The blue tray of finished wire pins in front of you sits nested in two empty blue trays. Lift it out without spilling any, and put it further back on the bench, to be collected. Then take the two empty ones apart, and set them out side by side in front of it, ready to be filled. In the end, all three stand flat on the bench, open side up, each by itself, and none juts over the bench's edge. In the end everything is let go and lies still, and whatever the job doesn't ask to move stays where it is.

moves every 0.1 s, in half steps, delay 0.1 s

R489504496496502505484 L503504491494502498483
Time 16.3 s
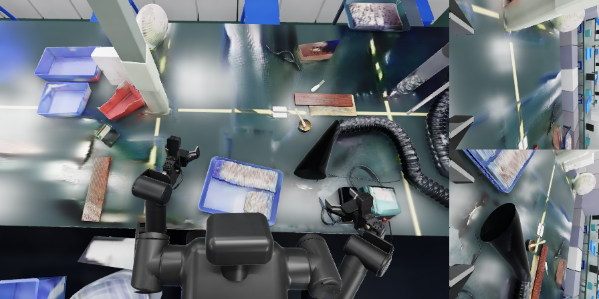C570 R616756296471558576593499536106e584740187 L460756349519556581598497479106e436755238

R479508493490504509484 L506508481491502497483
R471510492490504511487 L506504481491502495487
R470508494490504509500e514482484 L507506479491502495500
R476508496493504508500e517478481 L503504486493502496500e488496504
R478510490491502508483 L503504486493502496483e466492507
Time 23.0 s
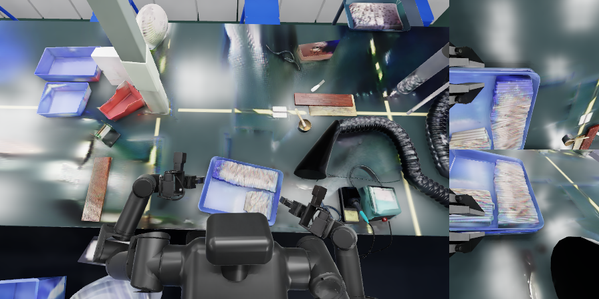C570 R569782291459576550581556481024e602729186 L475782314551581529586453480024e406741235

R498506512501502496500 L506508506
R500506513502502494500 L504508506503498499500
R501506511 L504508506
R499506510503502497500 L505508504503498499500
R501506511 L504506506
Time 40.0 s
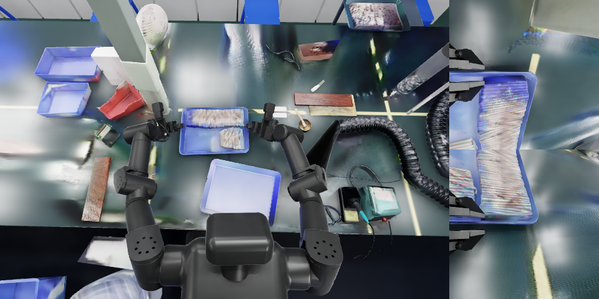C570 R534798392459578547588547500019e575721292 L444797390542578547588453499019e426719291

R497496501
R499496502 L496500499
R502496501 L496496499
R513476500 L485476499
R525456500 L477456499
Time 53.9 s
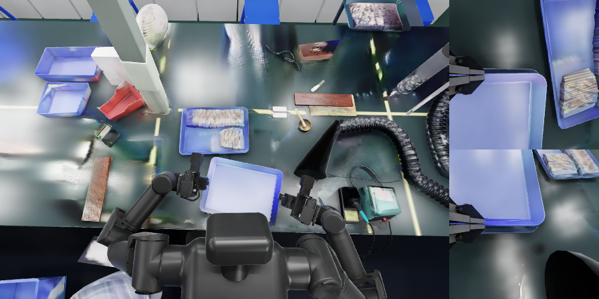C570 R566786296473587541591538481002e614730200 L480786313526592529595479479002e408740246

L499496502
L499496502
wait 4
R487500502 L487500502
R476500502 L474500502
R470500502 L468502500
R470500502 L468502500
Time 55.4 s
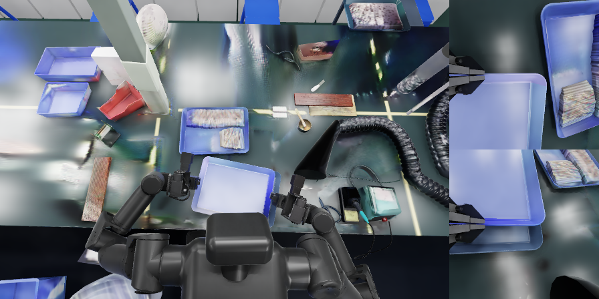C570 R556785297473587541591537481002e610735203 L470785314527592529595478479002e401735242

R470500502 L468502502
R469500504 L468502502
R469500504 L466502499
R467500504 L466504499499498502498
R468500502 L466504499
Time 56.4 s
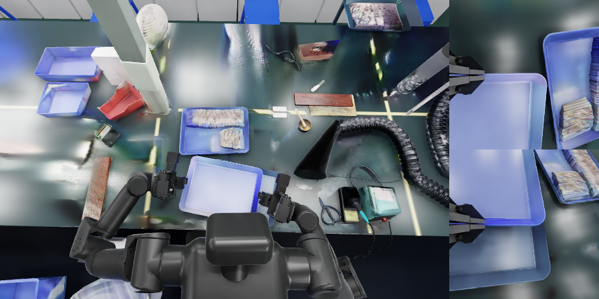C570 R542785298473587540591537482002e601743207 L455785314527592530595479479002e393728238

R468500502 L466504499
R468500502 L465504499
R467500504499498502499 L465504499
R467500504 L466504499
R470500502 L466504499499498502498
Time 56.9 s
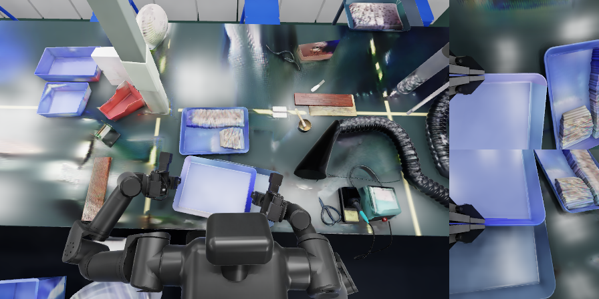C570 R535785299472587540591537482002e596746210 L448785314527592530596479480002e390724235

R468500502 L466504499
R468500502 L466504499
R468500502 L465504499
R468500502 L465504499498498499498
R467500504 L465504499
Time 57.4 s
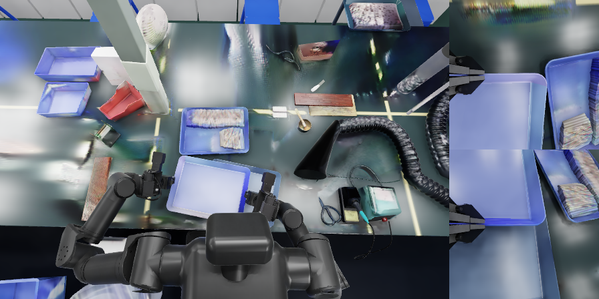C570 R527785299472587540591537483002e591749212 L441785314527592530596479480002e388720233

R467500504502498501499 L464504500
R468500502e492506516 L466504499
R468500502e494506517 L466504499499498502498
R468500502 L466504499
R468500502 L466504499
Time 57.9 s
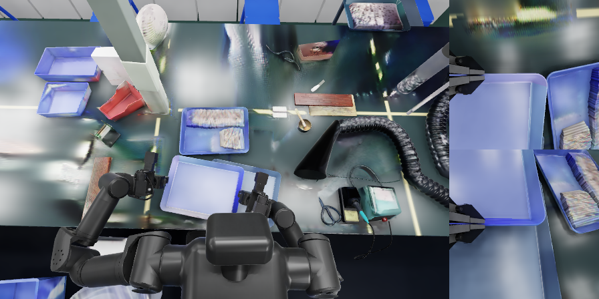C570 R520785300472587541591537483002e588751214 L433785314527592530596478481002e386717231

R468500502 L466504499
R466500501 L465504499
R466500501499498502499e496506524 L465502499499496502498
R468500502e501504528 L465502497
R470500502 L467504497
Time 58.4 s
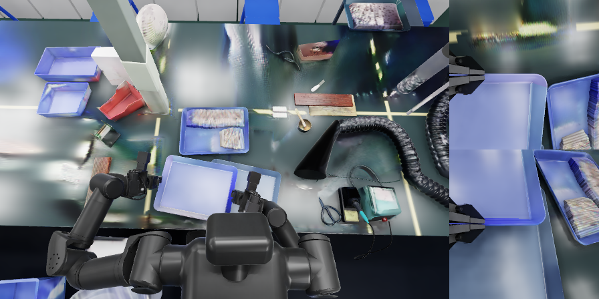C570 R512785300471587540591538483002e583753217 L426785314526592530596479482002e385715229

R468500500 L469504498
R468500502 L466504499
R468500502e492504525 L466504499
R468498502500498500499e497504528 L466502499
R468498502 L467502497
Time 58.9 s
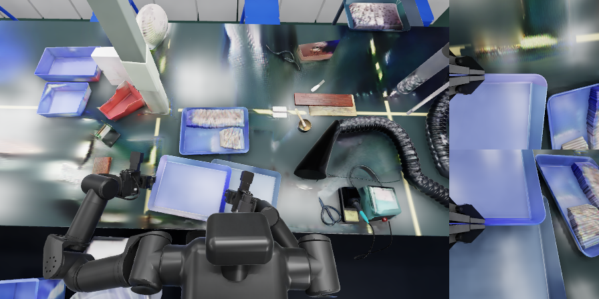C570 R505785301471587540591538484002e580754221 L418785315526592531596479482002e384713227

R468500502 L465504497
R466500501 L465504497
R468500502e493504527 L465502497
R470500502e498502531 L467502497
R470500502 L469504498
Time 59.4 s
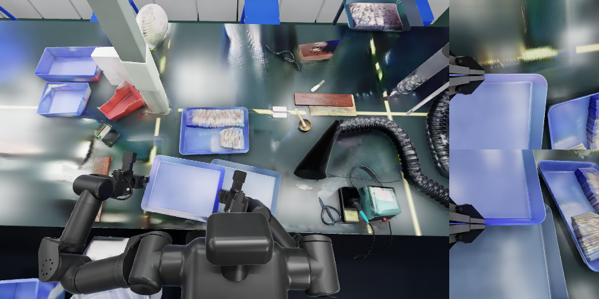C570 R498785301471587540591538484002e577755226 L411785314526592531596479482002e383711226

R470500502 L466504499
R468498502500498500499 L466502499499496502498
R468498502e492502529 L467502497
R468500502e495500534 L466504499
R468500502 L466504499
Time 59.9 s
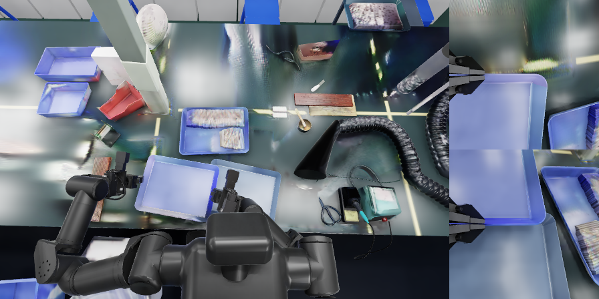C570 R491785302471587539591538484002e574755231 L403785314525592531596479483002e382709225

R468500502 L467502497
R470498502 L467502497
R470498500e492498531 L469504498
R468500502500498500499e494498536 L466504499
R468500502 L467502497
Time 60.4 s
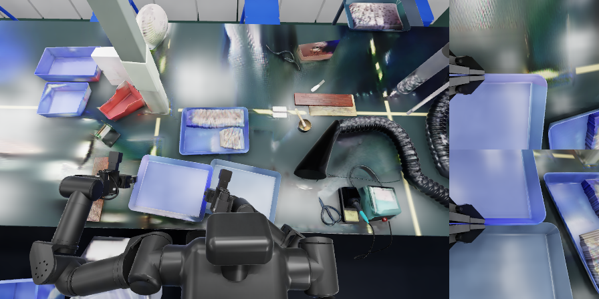C570 R483785302470587539591538485002e570756235 L396785315525592531596479483002e382706225

R468498502 L467502497
R468498502 L466502499
R468500502e487496532 L466502499
R468500502e492494537 L467502497498498499498
R470498502 L469504498
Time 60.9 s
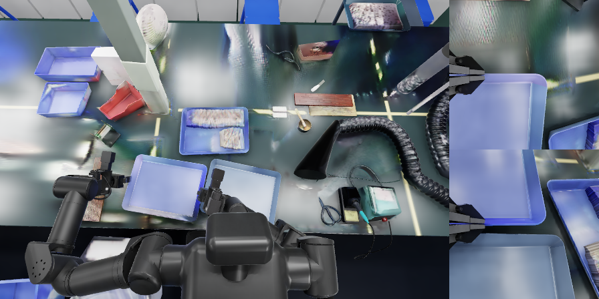C570 R476786302470587539591538485002e566755241 L389785315525592531596479484002e381704226

R481498500 L480504497
R487506500 L486512497
R487514500e507496523 L486518497
R487518500500498500499e507494528 L485520495
R489514502 L487518495
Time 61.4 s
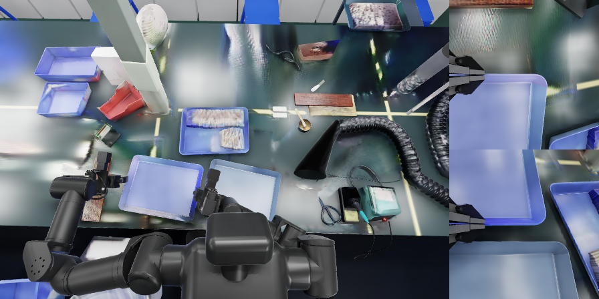C570 R472787303470587539591538485002e565754245 L385787315525592531596479484002e380703227

R489514501 L489518496
R490512499 L488516498
R494508500e506494521 L491512497
R494508500e508494526 L492510497e503508499
R495510502 L494512498
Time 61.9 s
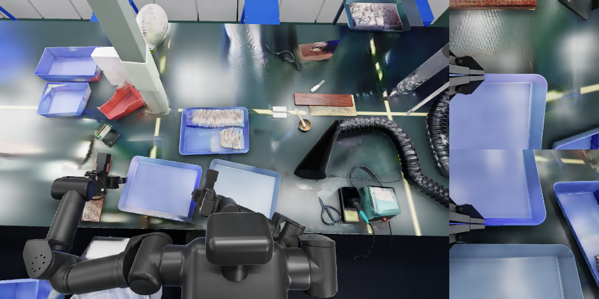C570 R470790303470587538591538485002e565754248 L383790315525592531596479484002e380703227

R496512501 L495514496
R498510499 L495514496
R498508499e507494517 L497512497
R496508499e507494522 L494510498
R496508501 L494510498
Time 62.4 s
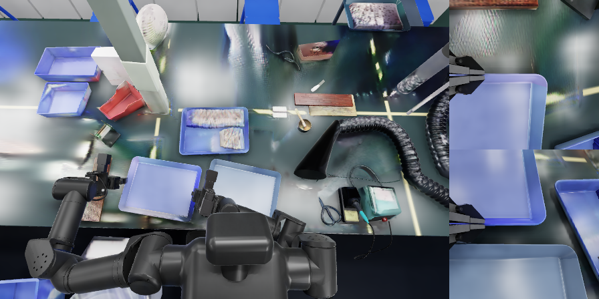C570 R469793303470587538591538486002e566753251 L382792315525592531596479484002e381704228

R496508501 L494510498
R498508499 L495510496
R498506499 L496508499
R498506499e505494516 L496510499
R498508499e506494521 L497510497
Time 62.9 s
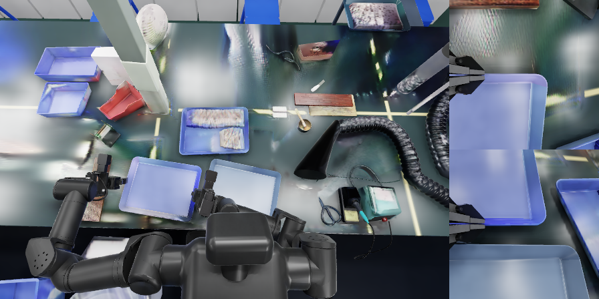C570 R469794303470587539591538486002e567753252 L382794315526592531596478484002e381704228

R497508501 L497510497
R497508501 L497512497
R498506499 L497510497
R498504499 L497506497
R498504499 L497504497
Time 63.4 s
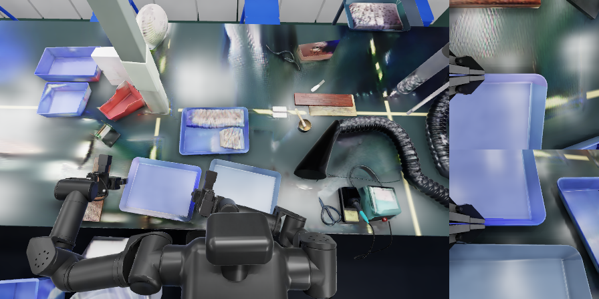C570 R469796303470587539591538486002e567752254 L382796315525592531596479484002e381705229

L497504497
L499504497
L499502497
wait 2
R501500498500498500514 L498502499500498500514
R501500498500498500509 L500500500500498500508
R500500500500500500506 L501500498500498500505
hold
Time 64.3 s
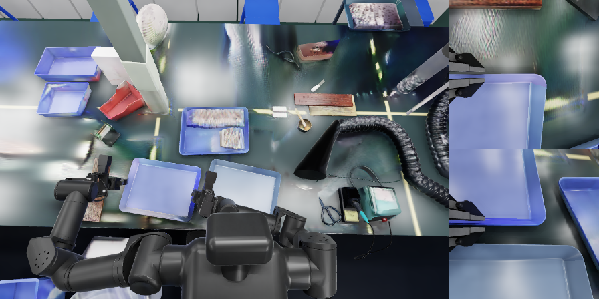C570 R469796303470587539592537487010e567752254 L381796315525592531597479485010e381705229

hold
hold
R502496501 L500500500
R502496501 L500496500
R508482501 L496480501
R515468499 L493466502
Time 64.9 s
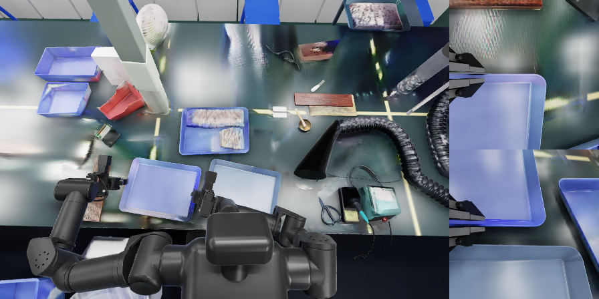C570 R469795303470587539592538487010e568752255 L381795314525592531597479485010e381705228

R540438501502500501540 L494434492502500501540
R563416502502500501540e559486518 L498406482502502501540
R572406506502502501540e564482522 L496394480502500501540
R572404506502500501540 L496394482502500501540
R543442504502500501540 L496436492502500501540
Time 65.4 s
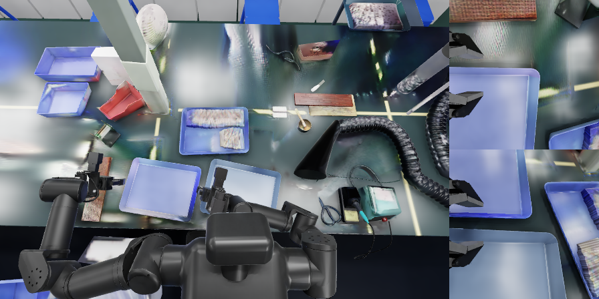C570 R482778302470588538592537487059e578749257 L381776310525592530596478485058e381702222

R515480507502500501540 L497478501503500503540
R502500501500500500525 L499500497500500500526
R501500503500500500512 L500500500500500500513
hold
hold
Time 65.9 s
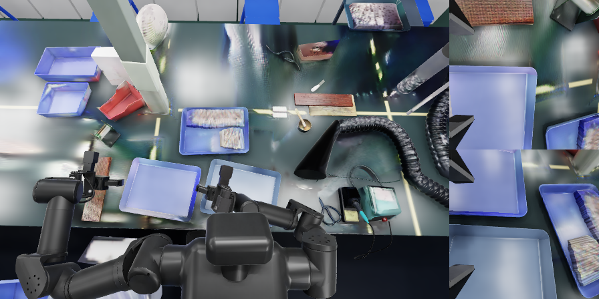C570 R485773302470587539592538487107e582748259 L380771309525592531597479485106e381702220

hold
hold
hold
hold
hold
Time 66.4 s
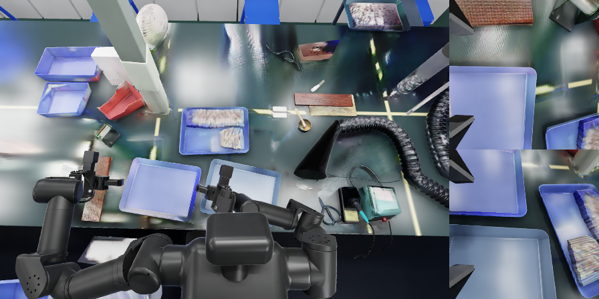C570 R485773302470587539592538487107e582748259 L380770310525592531597479485106e381702220

hold
hold
hold
hold
hold
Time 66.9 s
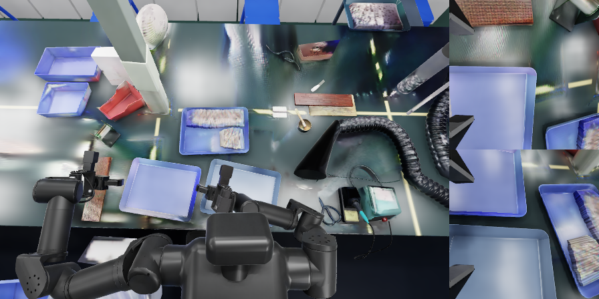C570 R485773302470587539592538487107e582748259 L380770310525592531597479485106e381702220

hold
hold
hold
hold
hold
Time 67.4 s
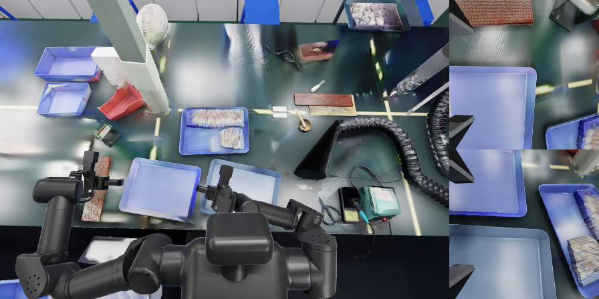C570 R485773302470587539592538487107e582748259 L380770310525592531597479485106e381702220

done
